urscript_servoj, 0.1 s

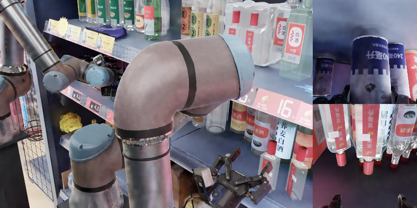R joints -21 -45 125 -11 -35 -245, 248 -635 486, 84 -11 54, 13 99 0, 87. L joints 30 -80 137 -129 -19 -108, 510 182 442, 77 55 -31, -58 81 0, 61. Camera -454 -932 947, 68 61 -40, 67 -75 0
servoj([-0.3637, -0.7901, 2.1841, -0.1871, -0.6033, -4.2692]) # right
rq_move(1) # right
servoj([0.5184, -1.4010, 2.3932, -2.2547, -0.3379, -1.8849]) # left
rq_move(77) # left

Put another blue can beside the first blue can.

rq_move(0) # right
servoj([0.5197, -1.3976, 2.3964, -2.2634, -0.3387, -1.8816]) # left
rq_move(195) # left
